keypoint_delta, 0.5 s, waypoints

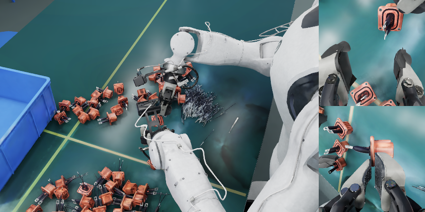R 6 902 836, -29 79 -54, -1 56 83, 4. L -16 896 750, -19 60 78, 96 -5 27, 52. Camera 1001, 0 72 70, 100 0 0

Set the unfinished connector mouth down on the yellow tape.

R478502503520488480516486470 L495507507518482509506477522
